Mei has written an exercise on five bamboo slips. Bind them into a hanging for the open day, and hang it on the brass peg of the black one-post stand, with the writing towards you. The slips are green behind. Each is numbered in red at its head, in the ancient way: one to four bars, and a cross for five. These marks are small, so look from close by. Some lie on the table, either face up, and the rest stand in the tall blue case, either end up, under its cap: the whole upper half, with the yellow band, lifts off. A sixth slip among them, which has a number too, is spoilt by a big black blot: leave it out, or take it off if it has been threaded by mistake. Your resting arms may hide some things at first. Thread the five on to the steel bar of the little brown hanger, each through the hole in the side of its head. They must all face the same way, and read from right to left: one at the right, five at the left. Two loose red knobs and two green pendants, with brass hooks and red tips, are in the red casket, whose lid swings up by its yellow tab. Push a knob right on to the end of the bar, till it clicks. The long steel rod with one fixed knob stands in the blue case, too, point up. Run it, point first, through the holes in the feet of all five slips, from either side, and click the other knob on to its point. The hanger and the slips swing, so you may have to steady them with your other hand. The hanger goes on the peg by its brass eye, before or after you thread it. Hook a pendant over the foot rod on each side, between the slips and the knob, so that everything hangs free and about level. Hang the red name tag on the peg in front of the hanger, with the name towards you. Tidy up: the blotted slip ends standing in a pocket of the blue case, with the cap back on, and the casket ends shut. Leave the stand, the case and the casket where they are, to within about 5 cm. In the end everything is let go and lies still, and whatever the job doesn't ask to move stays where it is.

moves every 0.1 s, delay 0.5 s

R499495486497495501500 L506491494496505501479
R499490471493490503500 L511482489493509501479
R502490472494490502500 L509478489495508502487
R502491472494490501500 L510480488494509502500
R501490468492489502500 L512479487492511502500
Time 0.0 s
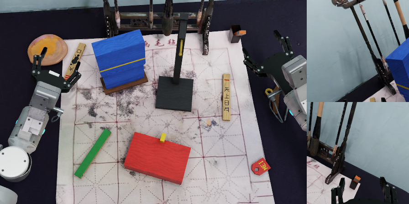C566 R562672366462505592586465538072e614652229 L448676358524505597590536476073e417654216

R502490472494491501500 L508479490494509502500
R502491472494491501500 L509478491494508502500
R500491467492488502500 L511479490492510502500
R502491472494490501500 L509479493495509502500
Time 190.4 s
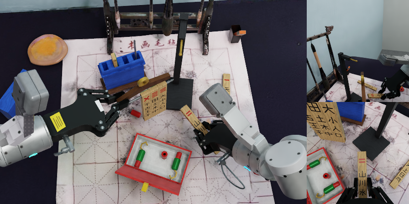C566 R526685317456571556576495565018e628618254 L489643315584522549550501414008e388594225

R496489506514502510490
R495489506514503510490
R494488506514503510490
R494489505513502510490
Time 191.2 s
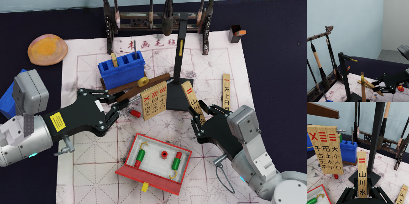C566 R522671324446523581583494556018e629626248 L489643315584522549550501414008e388594225

R492498499504501504490
R492497498503500503490
R493496499503500503490
R494496499503501503490
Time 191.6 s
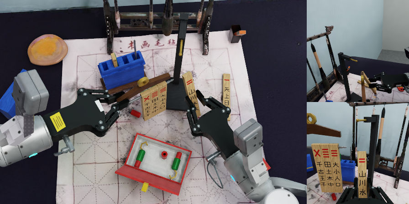C566 R519664327448497585585496552018e624633248 L489643315584522549550501414008e388594225

R495497498503501502490
R496499498
hold
hold
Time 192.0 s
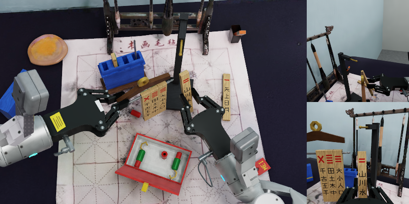C566 R516662328449487585586497551018e620637248 L489643315584522549550501414008e388594225

hold
hold
R498499499
R496499499500499501490
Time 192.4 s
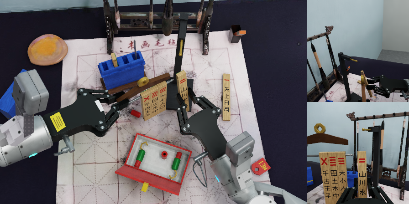C566 R515662327450484585587497550018e617639249 L489643315584522549550501414008e388594225

R494500498
R493500497
R491500495
R489501494
R488501493
R490500493
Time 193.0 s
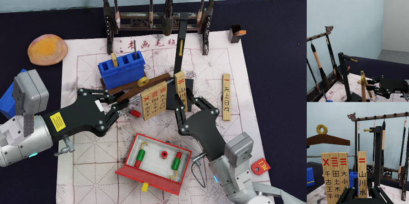C566 R514661327450483585586498550018e617640249 L489643315584522549550501414008e388594225

R492500494
R494500496
R494500497
R493500496
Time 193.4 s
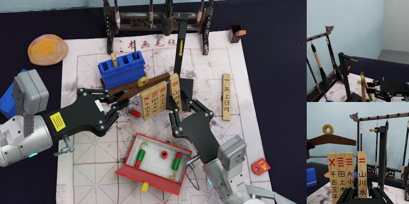C566 R510661325450483585586498550018e615641249 L489643316584522550551501414008e388594225

R492500495
R492500495
R495500497
R498500499
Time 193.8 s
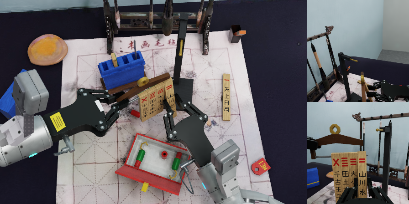C566 R508661324450483585586498550018e613642249 L489643315584522549551501414008e388594225

hold
hold
R499500499500500500514
R499500499500500500510
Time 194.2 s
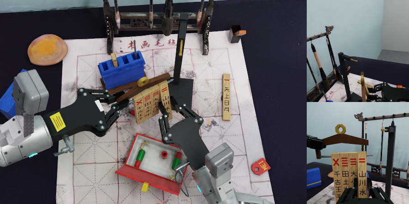C566 R506661322450483585586498550018e612643249 L489643315584522549551501414008e388594225

R499500499500500500507
R500501500
hold
hold
hold
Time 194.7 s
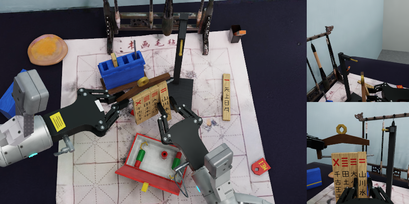C566 R505661322450483585586499550022e612644249 L489643315584522549551501414008e388594225

hold
R506502489
R512504478
R524507488498501500500
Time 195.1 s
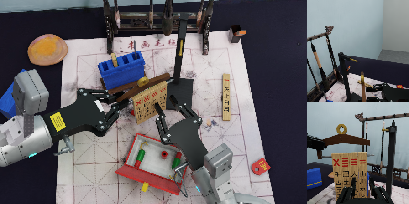C566 R505661322450483585586498550027e611644249 L489643315584522549551501414008e388594225

R533507503496501499500
R532505509496502498500
R525506511491505498500
R518510511485506497500
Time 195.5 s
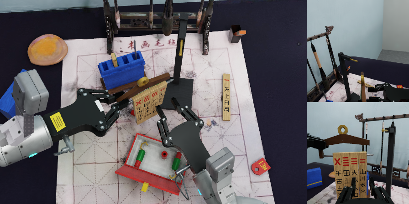C566 R507661319450482585586498550027e613643248 L489643315584522549551501414008e388594225

R515509511484506497500
R514508512484507497500
R514508512484507497500
R513507512485506498500e503496501
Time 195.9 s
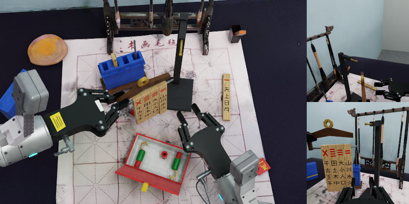C566 R518665320452490587588500548027e620639245 L489643315584522549551501414008e388594225

R514508513485507497500e501497502
R514510512484507497500
R512508512484507498500
R513506513484507498500
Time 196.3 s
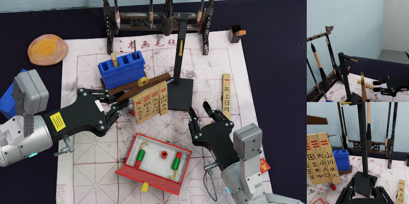C566 R524672324461516591592506538027e624635246 L489643315584522549551501414008e388594225

R512506513485507497500
R513507514485507497500
R512508514484506497500
R513507515485507497500
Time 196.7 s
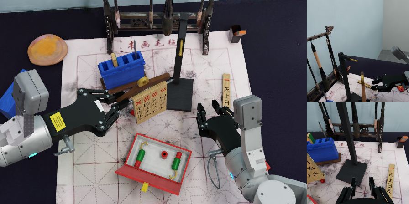C566 R530678328472540587596509526027e624634247 L489643315584522549551501414008e388594225

R512507515485507497500
R512508514484507497500
R511506514486507498500
R509505512489506498500
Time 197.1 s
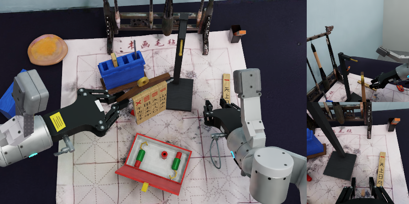C566 R536684332483563576599509514027e621633252 L489643315584522549551501414008e388594225

R507504510491504498500
R503501507495502499500
R503500506496502499500
R504502504495502499500e496488511
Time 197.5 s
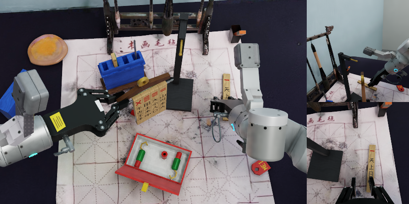C566 R541690336494580559600506502027e616632258 L489643315584522549551501414008e388594225

R504501506495503499500e497485513
R506501507495502498500
R505501506495502499500
R504502505495502499500
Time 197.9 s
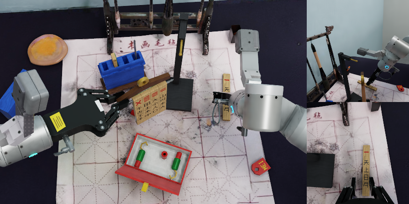C566 R544692339499587549600503497027e611631263 L489643315584522549551501414008e388594225

R502500504e498490507
R500498503e501491505
R502497502
R501498501
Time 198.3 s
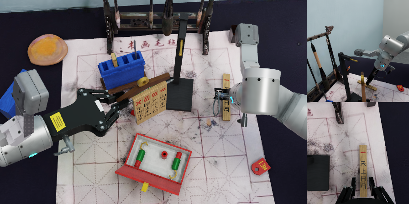C566 R546694340502591541600501493027e609627266 L489643315584522549551501414008e388594225

hold
hold
hold
hold
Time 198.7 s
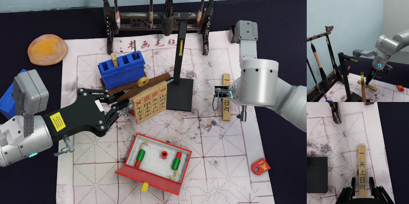C566 R546694341503592538600500492027e608625269 L489643315584522549551501414008e388594225

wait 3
R501507503
R501512505
R501514505
R500513503e498495504
R500511501e500493504
R502506504
R501506504
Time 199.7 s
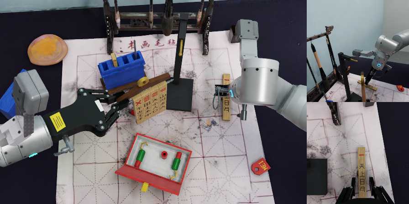C566 R546695342503592539600500492027e608625269 L489643315584522549551501414008e388594225

R500507503
R500507502
R500506501e500495503
R500504499e501494503
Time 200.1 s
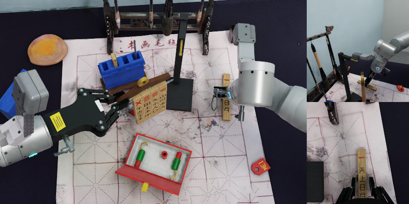C566 R547700343504592538600500492027e607624270 L489643315584522549551501414008e388594225

hold
R500500500501500500473
R500500500501500500473
R500501500500500500483
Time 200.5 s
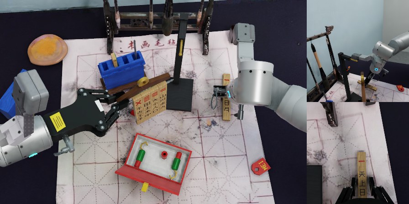C566 R547702345503592538600500492027e606624270 L489643315584522549551501414008e388594225

R501501500500500500483
R500501500500500500483
hold
hold
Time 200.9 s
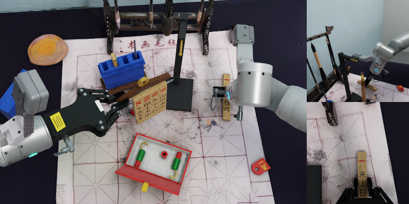C566 R547702345504592539600500492018e606622271 L489643315584522549551501414008e388594225

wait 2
R499486499501499500490
R498470499503499501490
R493469499510496503490
R490477497515494503490
R489486490516493503490
R488488490516493503490
R489489489515493502490e515499489
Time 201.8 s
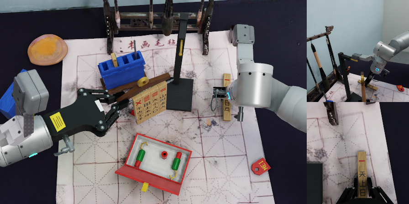C566 R546699344503592540600500492018e607622270 L489643315584522549551501414008e388594225

R489488490515493503490e513499489
R489488490515493503490
R489489490515494503490
R488489489515494503490
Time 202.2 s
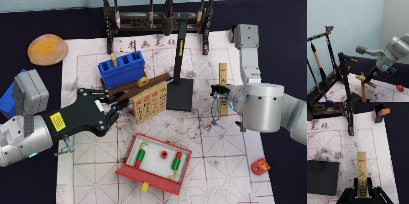C566 R542689344495580559600506501018e614621266 L489643315584522549551501414008e388594225

R488489489515493502490
R488490490515493502490
R489490490515493503490
R489490490515493503490
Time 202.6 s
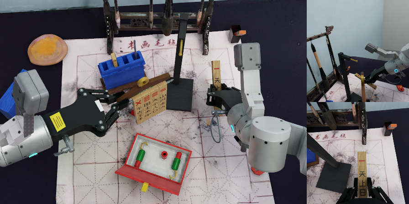C566 R536682341484563576599509513018e620621262 L489643315584522549551501414008e388594225

R489490490515494503490
R489490490515494503490
R488491490515494502490
R488491491515494502490
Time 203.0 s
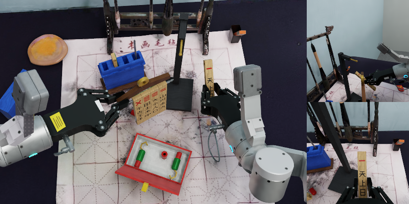C566 R531676338473542587596510525018e622623258 L489643315584522549551501414008e388594225

R487490491515493503490
R487490492516493503490
R488490492516494502490e493514495
R490495493510496501490e494512496
